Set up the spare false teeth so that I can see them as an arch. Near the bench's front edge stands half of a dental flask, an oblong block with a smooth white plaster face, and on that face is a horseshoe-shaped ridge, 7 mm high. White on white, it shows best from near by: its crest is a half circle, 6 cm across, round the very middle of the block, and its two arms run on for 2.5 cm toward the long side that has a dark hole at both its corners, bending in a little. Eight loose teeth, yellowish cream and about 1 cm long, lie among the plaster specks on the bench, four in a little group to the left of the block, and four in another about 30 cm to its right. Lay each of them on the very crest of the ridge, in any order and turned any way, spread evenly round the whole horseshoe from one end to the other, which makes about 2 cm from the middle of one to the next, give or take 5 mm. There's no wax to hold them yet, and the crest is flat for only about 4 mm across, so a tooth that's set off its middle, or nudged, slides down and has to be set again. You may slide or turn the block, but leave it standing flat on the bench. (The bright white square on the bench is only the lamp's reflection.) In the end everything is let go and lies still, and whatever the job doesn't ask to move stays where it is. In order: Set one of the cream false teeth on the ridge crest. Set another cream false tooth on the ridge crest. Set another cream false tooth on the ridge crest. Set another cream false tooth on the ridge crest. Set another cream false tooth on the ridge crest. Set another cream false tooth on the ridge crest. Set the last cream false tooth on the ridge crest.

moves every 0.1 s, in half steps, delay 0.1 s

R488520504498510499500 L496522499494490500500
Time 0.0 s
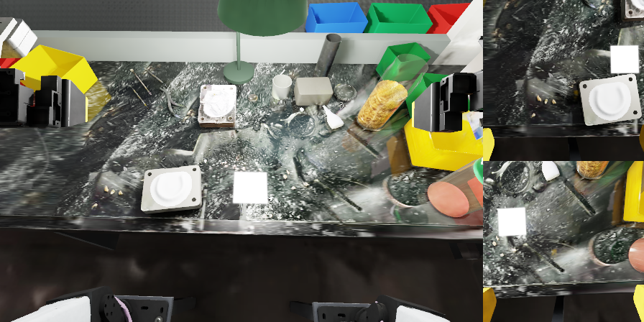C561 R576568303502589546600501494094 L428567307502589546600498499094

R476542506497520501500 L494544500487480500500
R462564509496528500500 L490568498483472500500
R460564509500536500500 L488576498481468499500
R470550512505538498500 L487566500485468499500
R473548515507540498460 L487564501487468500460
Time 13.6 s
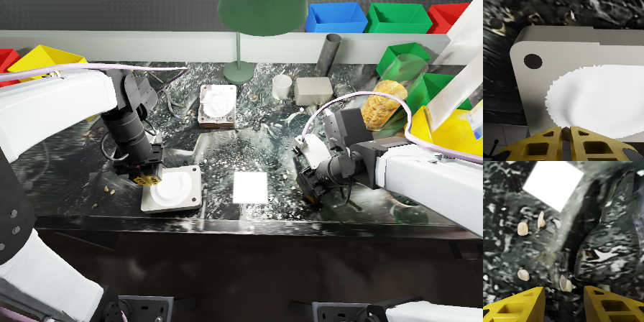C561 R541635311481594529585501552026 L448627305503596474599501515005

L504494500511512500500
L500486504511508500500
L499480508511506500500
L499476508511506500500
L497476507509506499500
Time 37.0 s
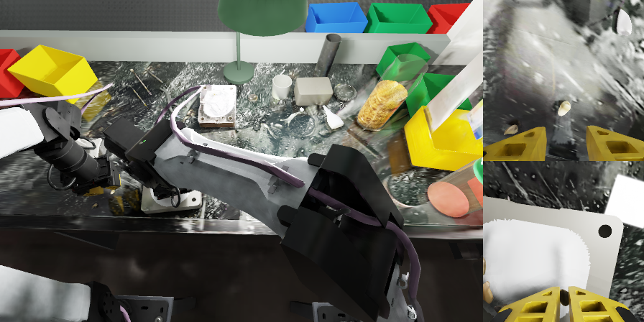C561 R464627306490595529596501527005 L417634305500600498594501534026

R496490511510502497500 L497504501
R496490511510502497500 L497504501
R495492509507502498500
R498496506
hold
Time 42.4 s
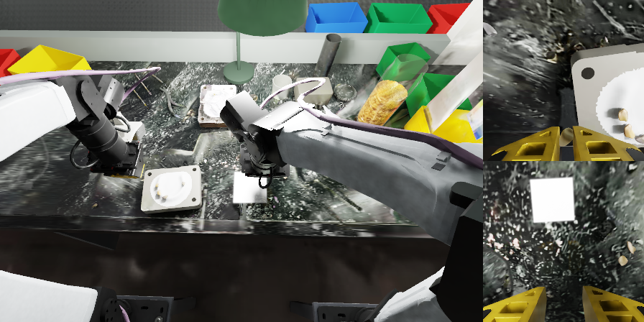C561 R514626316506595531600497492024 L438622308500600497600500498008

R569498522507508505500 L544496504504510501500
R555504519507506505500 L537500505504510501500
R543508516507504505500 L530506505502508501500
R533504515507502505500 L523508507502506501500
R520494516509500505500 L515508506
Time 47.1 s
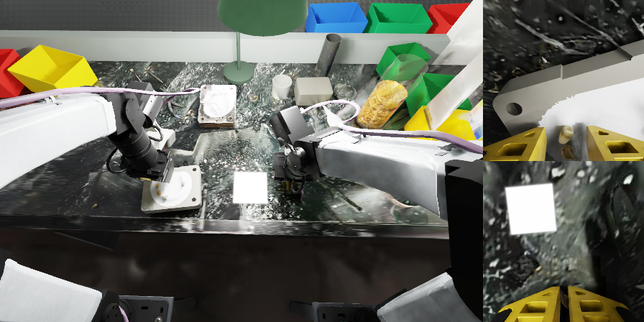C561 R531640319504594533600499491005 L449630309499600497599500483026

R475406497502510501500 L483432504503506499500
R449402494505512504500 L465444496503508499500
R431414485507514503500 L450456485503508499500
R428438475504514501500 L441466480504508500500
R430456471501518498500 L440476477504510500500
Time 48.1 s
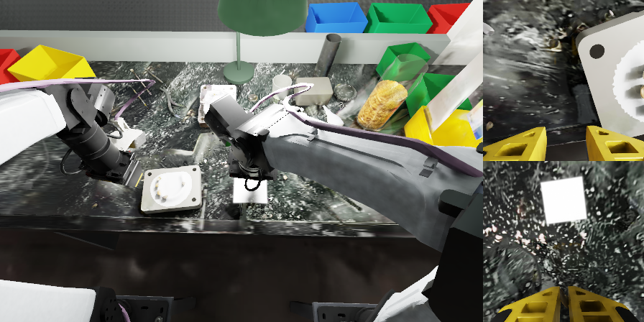C561 R504625314503594533599502486005 L432624304500600496598499479026

R429480480503520497500 L441492482506512500500
R429480480503520497500 L440492484506512500500
R429480480501520496500 L439490486508514501500
R430482476501520496500 L439494486507514503500
R430482476502520494500 L440498484507514503500
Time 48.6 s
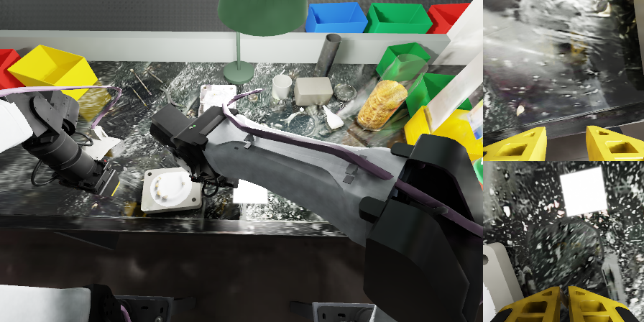C561 R485623310504594534598503480005 L420625300501600495597498476026

R434484475502518494500 L441502486507514503500
R441488476502518494500 L449510489507514503500
R453492478503518493500 L460516493507512503500
R467494481503516493500 L471518498506512502500
R476494485501514492500 L475516499506510502500
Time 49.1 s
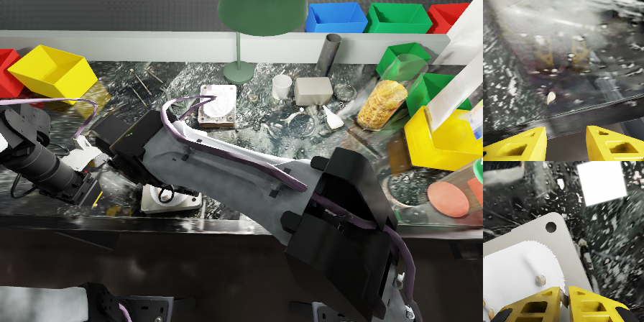C561 R468622306504594534596505474005 L411628296501600496596498472026

R490494488501512492500 L480512503504508501500
R496498492503512493500 L485514501504506501500
R503506493504510491500 L490514503
R502510494503508493500 L493514502
R498510495505508493500 L492514504
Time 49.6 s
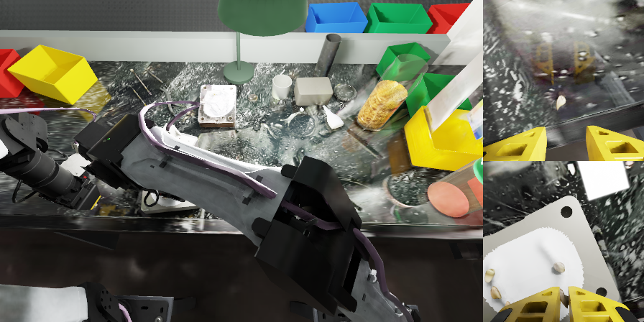C561 R464623304507594533595504470005 L409632296501600497595499468026

R497506497504506495500 L493512502
R494506498506506496500 L493512502502502501500
R494504498506506496500 L493510502
R496500499506506496500 L493506502
R497496501505504498500 L493502502
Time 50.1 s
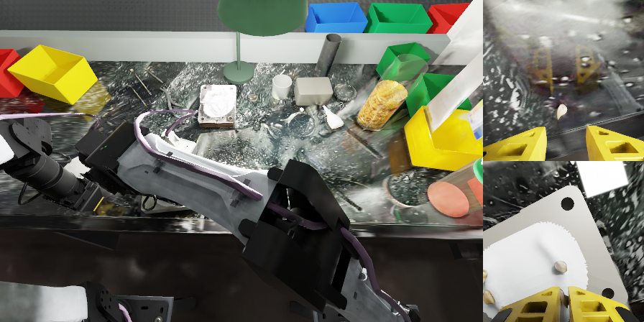C561 R463627303509594532595502468005 L409634296500600498594499467026

R502492501505504498500 L494500500
R504490501506504496500 L494500500
R504490501506504496500 L494500498
R504490501506504496500 L496500499
R504492501503502497500
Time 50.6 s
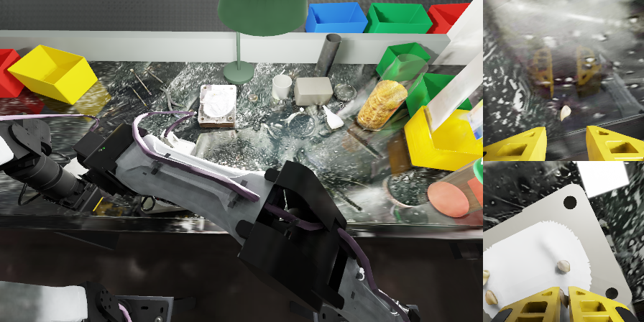C561 R463626304509594533594503467005 L408635296500600498594499467026

R504498500
R504500500
hold
hold
hold
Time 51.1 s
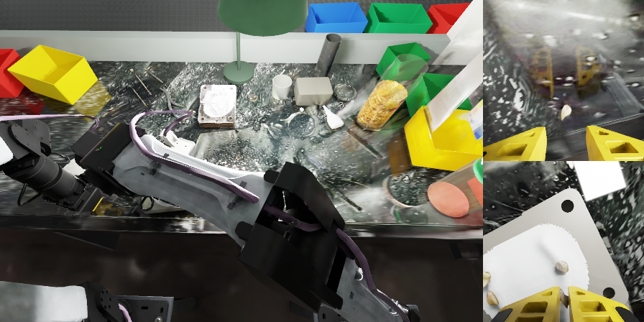C561 R463626304511593534594502466005 L408635296500600498594499467026

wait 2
R499506497 L500508500
R499512497500502500500 L500516500
R499516497 L500520500
R501516498 L499516502
R501518498 L499514504
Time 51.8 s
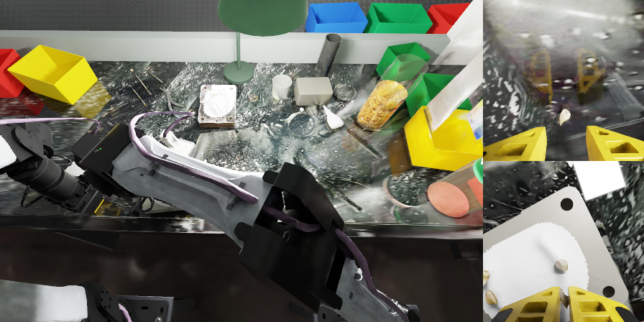C561 R463626303511593534594502466005 L408637296500600498594499467026

R503520499 L498514506
R503522497 L501518503
R503522497 L501520503
R501518498 L501514503
R500512500 L500508504
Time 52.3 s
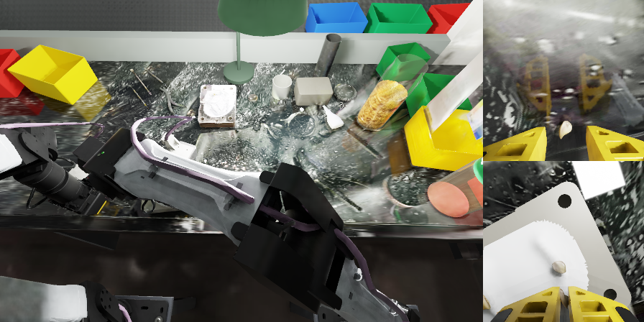C561 R463628303511594534594501466005 L408640296500600498594499467026

R500508500 L500502504
R500508500
R503510499
R503508499
R503504499
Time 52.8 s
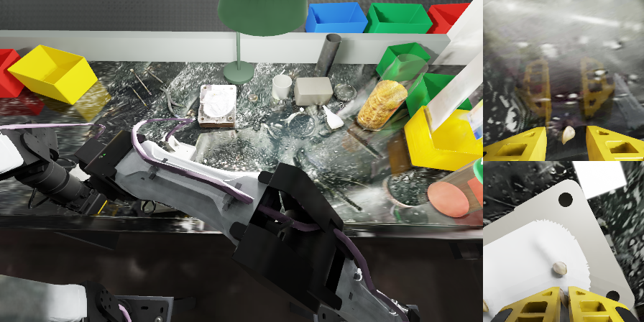C561 R463629303511593534594501465005 L408640296500600499594500467026

hold
R497496501
R500496500
R500496500
R500496500
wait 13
R500496500500500500521 L500500500500502500480
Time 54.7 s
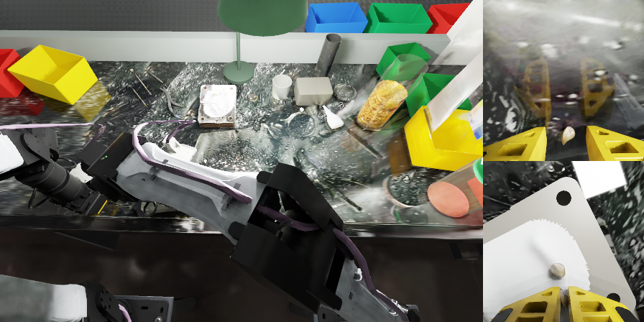C561 R463630303511593534594501465005 L408640296500600499594500467026

R500498500500500500521 L500500500500502500480
R500496500500500500513 L500500500500502500491
hold
hold
hold
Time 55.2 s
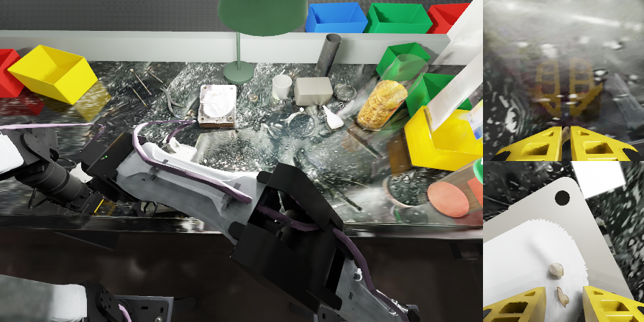C561 R464630303512594533594501465025 L408640296500600499594500467005

R495472502 L500486500500504500506
R494446504500496500500 L500470500500506500500
R517440511500488500500 L503444499500518500500
R551456513500478496500 L504420506504528501500
R587484513496474492500 L521410512506532502500
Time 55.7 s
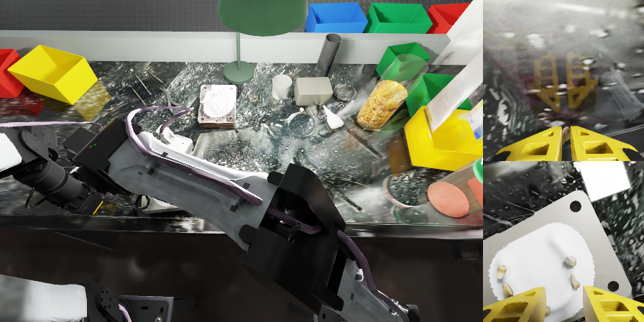C561 R463622303509593535595503468025 L408638295501600496593497463005

R591488526499472497500 L540414508506534502500
R571492533500476504500 L549430501502530501500
R558498533501474509500 L557448496500526500500
R556506527499472508500 L563458498502524501500
R560510523499470508500 L565462503504524501500
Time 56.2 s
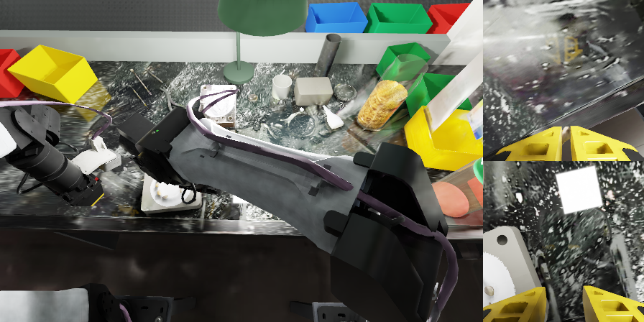C561 R483621306511593535598497479025 L417627296501600496584498445005

R562508523499470508500 L567466504506522502500
R564506528501470509500 L567472504506520502500
R560506527501470509500 L565476503506518502500
R561508525501470509500 L565478503506516502500
R561508525499468508500 L566480501504516501500
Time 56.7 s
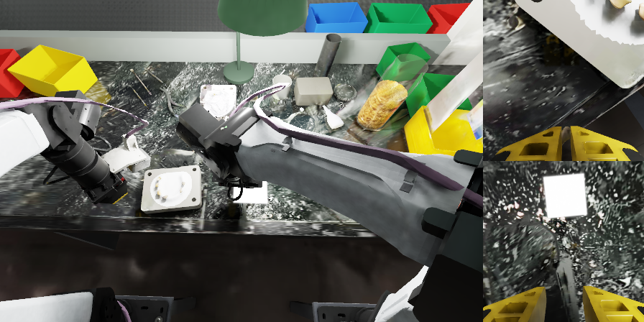C561 R501622309507594534600496491025 L432624297500600496571498430005

R561508525499468508500 L565480503504516501500
R561508525501468509500 L564478505506516500500
R562510523501468509500 L566476508506516500500
R560512523501468509500 L566476512508516501500
R551520523501466509500 L563480513508516501500
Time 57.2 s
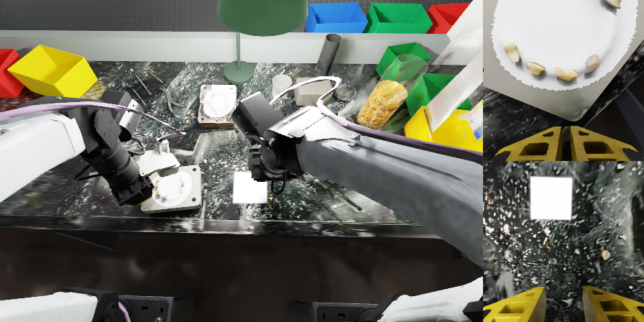C561 R518624313503594533600496503025 L446623296499600496558497419005

R539526521503466510500 L555488514506514500500
R526530516503468510500 L544494512504510500500
R516524515505472508500 L537494514504508500500
R503512516505478508500 L526490516507504498500
R493512514507480511500 L518494520507504498500
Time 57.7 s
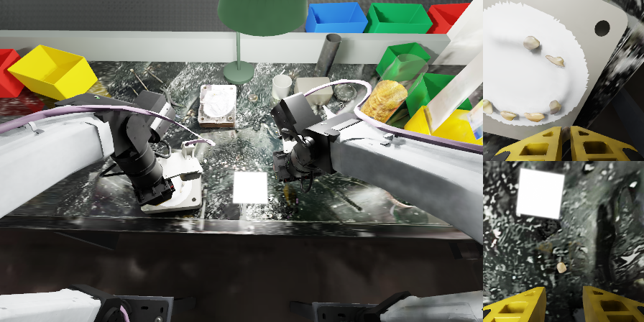C561 R529629315499595531599496515025 L456623295498600495548497412005

R489516513507482511500 L514498520507504498500
R488522508505484510500 L514502520507506498500
R491522507503488510500 L512504519510506497500
R490520509504488508500 L513504518510508497500
R492524510502488507500 L510506514507508498500
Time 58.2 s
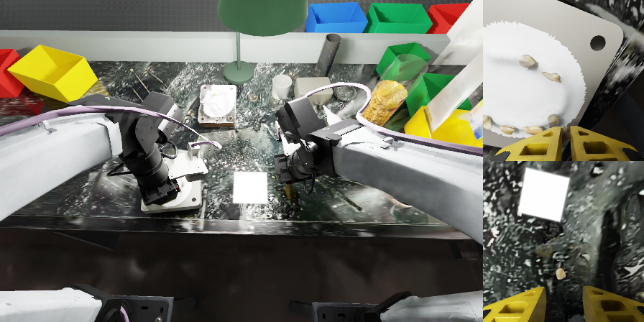C561 R529631315496594533598497522025 L458624297498600496546497411005

R493530506502488507500 L510510508504510500500
R493528506499490508500 L506508507504506500500
R492526504499492508500 L504506506504504500500
R492520505499494508500 L504502508
R490520503498494506500 L504500508
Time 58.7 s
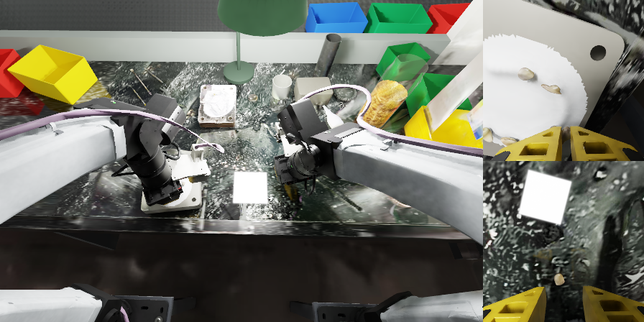C561 R529632316494594534597497525025 L459626297498600497543498410005

R493520502498494506500 L502498507
R493520502498496506500 L502500507
R496518500498496506500 L500500504
R496512500
R496504500
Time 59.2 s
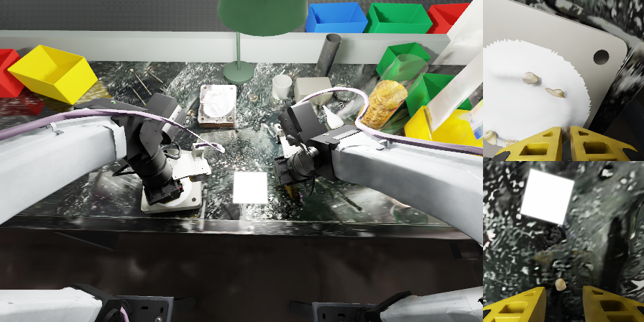C561 R529635316492594533597499526025 L460626298499600498542499409005

hold
hold
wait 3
R501508498 L500504500
R501516498 L502508501
R501520498 L502512501
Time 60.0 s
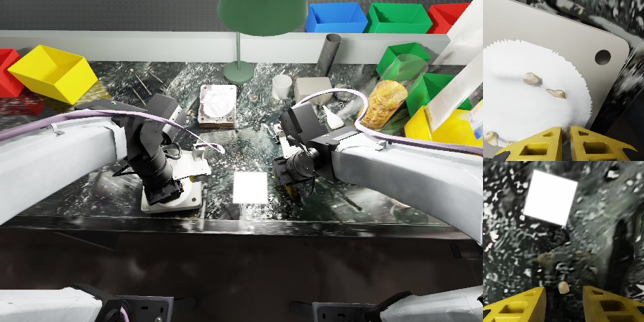C561 R528636316491594533596500527025 L459627298498600499542500409005

R500516500 L502508501
R499512502 L502510501
R499512504 L504512501
R499516504 L504514501
R499516502 L502514501
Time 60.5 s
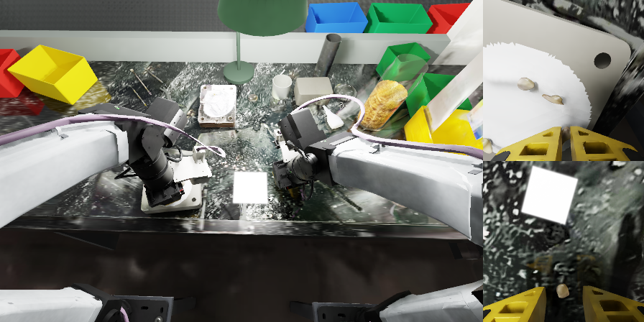C561 R529639316491594533596500527025 L460628297499600499542500409005

R499510504 L501512503
R499504504 L501508503
R498500506 L501506503
L499506502
L500504500
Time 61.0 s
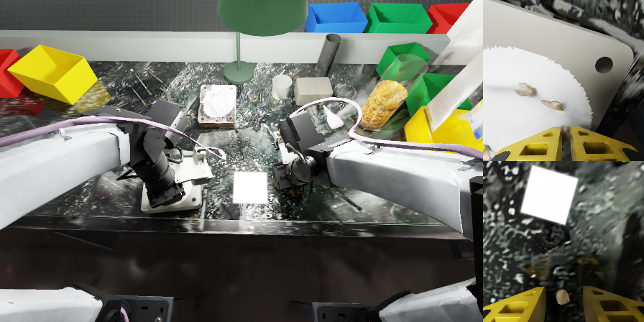C561 R529640316491594533596500527025 L460629298499600500541500409005

hold
hold
hold
hold
R500500500498500499480 L500500500500500500521
R500500500498500499480 L500500500500500500521
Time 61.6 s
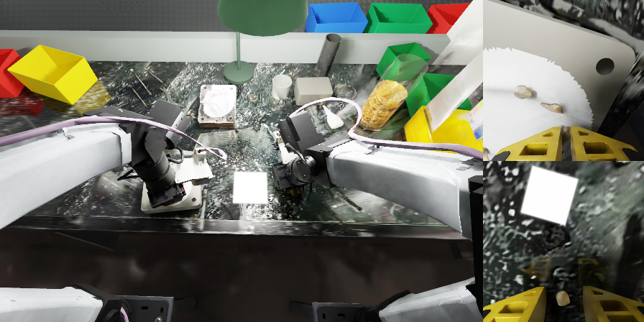C561 R529640316491594533596500527019 L460630298498600499541500409009

R500500500498500499491 L500500500500500500513
hold
hold
hold
R499482497498500499506 L501478503
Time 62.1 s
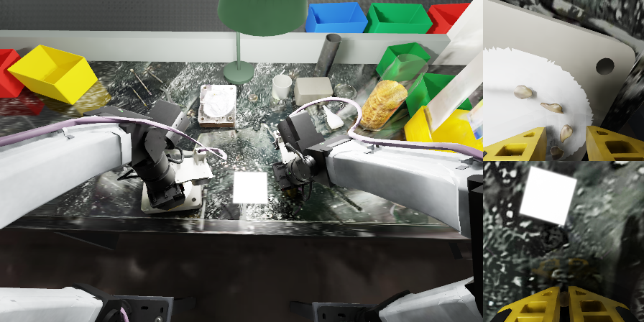C561 R529640316491594533596499527005 L460630298498600499541500409025

R499464497 L502458505
R490436498500498500500 L486440508
R478410500 L469432510
R453406500506496502500 L446446501
R431416496507496503500 L431458496
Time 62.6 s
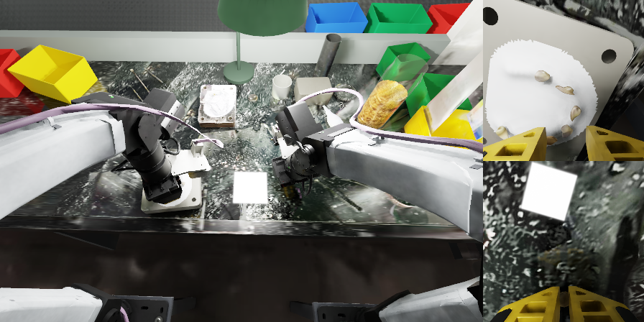C561 R527634316492595531596499528005 L458624299498600499543500410025

R427436490 L432468494500506500500
R428458486502500501500 L431474496501508498500
R429470490 L427478496503510499500
R428484492 L429480497503510499500
R426488493501504496500 L429482495503512499500
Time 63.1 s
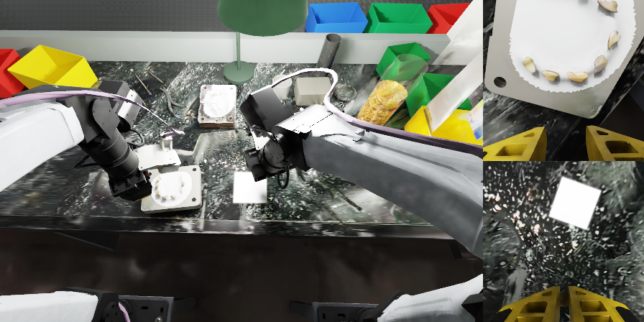C561 R510625315487594531594502533005 L443621300498600497546498411025

R424486497 L428486492503514499500
R425482500505504498500 L430486493503512499500
R423480501505504498500 L429486495503512499500
R423482499503504497500 L429486495502514501500
R426482498503504497500 L430484499502512501500
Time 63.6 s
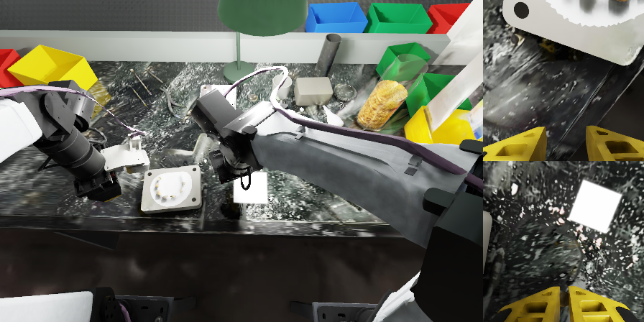C561 R490623314487594530593501535005 L426621299499600497546498411025

R427484496503504497500 L428484503502512501500
R427484494503504497500 L428486505503512499500
R427484496505504498500 L428488503501512498500
R433488496505504498500 L434490501501512498500
R444492496504504495500 L443488504500512500500
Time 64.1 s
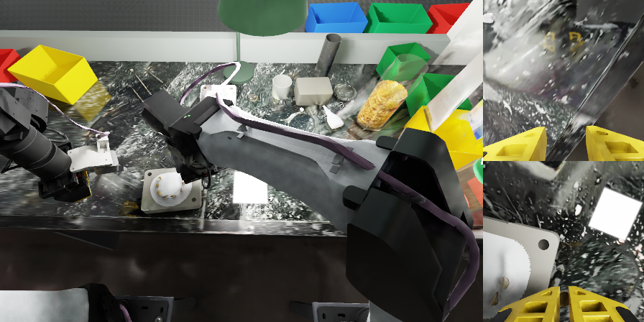C561 R473622313486594530593502537005 L411620299499600498546498411025

R456496498504504495500 L454488502500512500500
R466496500504504495500 L463488503501510498500
R479496499504504495500 L472490500501510498500
R487500501503502497500 L477490500501508498500
R491504501505502498500 L481490499501508498500
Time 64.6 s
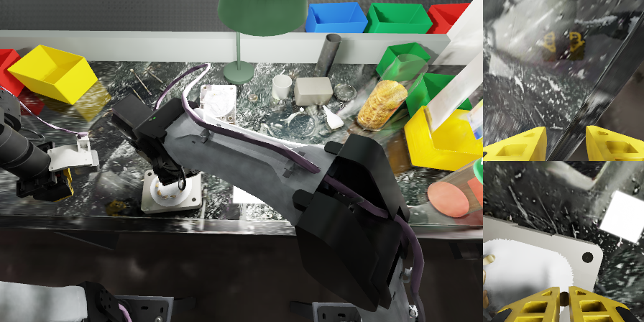C561 R465623312487595529593501537005 L404620299499600498544499410025

R493508502505502498500 L480490501
R489508502505502498500 L480490501
R486510503507500498500 L482490502
R485508505506500500500 L482490502
R485502505508500501500 L485490501
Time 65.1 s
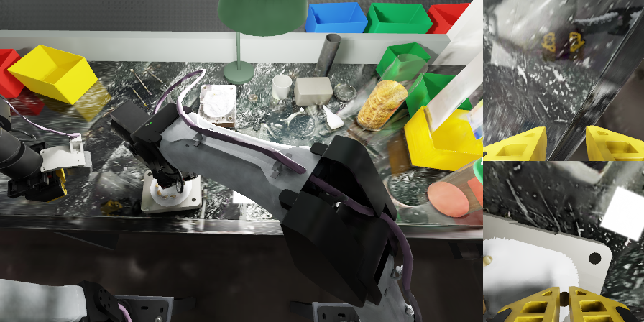C561 R464626311489595528593500537005 L400620299499600498542499409025

R486496508508502501500 L489490500
R489494507508502501500 L496490500
R491492507508502501500 L497490501
R493490508508502501500 L499490502
R493490508508502501500 L500490500
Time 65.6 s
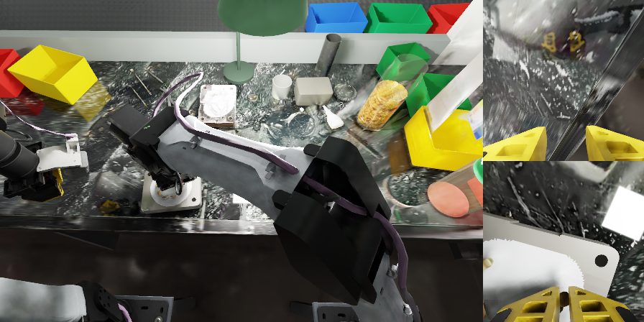C561 R464627311489595528593500537005 L399620299499600498542499409025

R493490508509502504500 L500492500
R493490508507502503500 L501496498
R495492507506500502500
R499494502
R499494502
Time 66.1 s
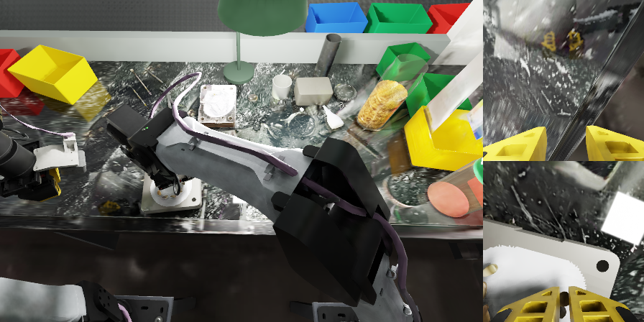C561 R463627312488594531593499537005 L398619299499600498541498409025

R500496500
R501496498
hold
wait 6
R501496498
R500496500
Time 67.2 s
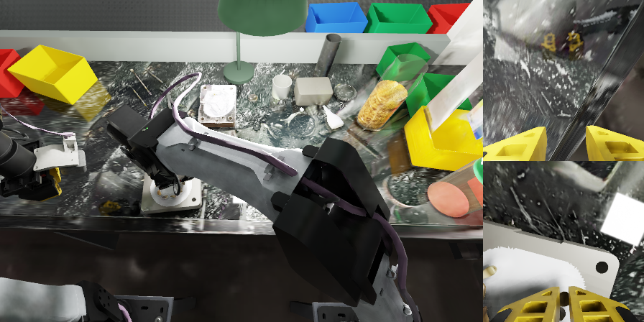C561 R463627312489594531593499537005 L398619299500600498541498409025

R500494500
R500494500
R500494500
R500494500
R498502499
R498508499
R498512499
R496516499
R494518500
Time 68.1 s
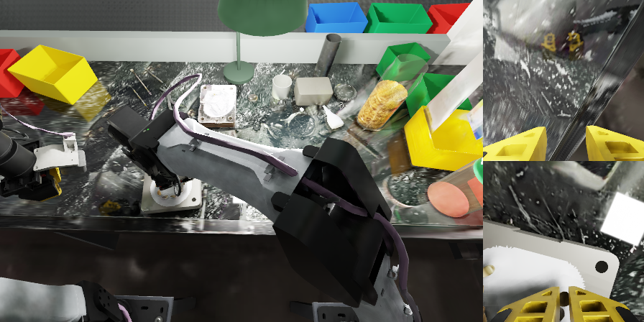C561 R463627312489594532593499537005 L398619299500600498541498409025

R494516500
R496514500
R496512500
R497512501
R498512499
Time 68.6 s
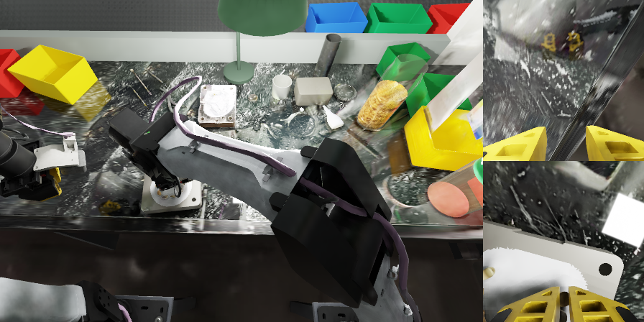C561 R462628312488594532593500537005 L398619299500600498541498409025

R498512499
R498512499
R500512500
R501512498
R501512498
R501512498
R501510498
R501510498
R501510498
R501510498
R500506500
